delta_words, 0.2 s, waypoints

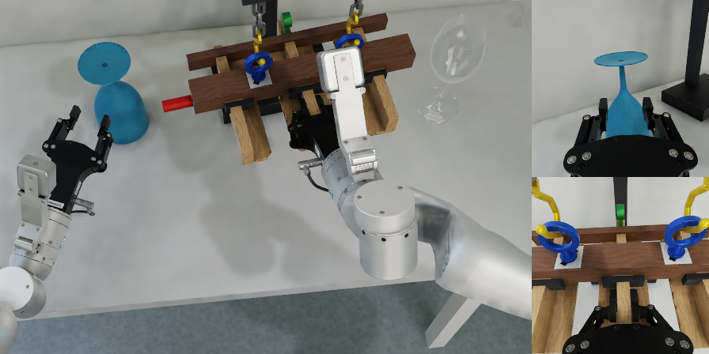R 58 802 504, -22 46 86, 97 0 25, 14. L -253 916 551, 29 -15 94, 96 7 -29, 39. Camera 1040, 0 89 45, 100 0 0

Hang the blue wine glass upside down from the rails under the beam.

R right 1 down 3 near 1 tipaway 0 close 14 L right 2 down 5 away 2 ccw 1 tipright 3 open 1
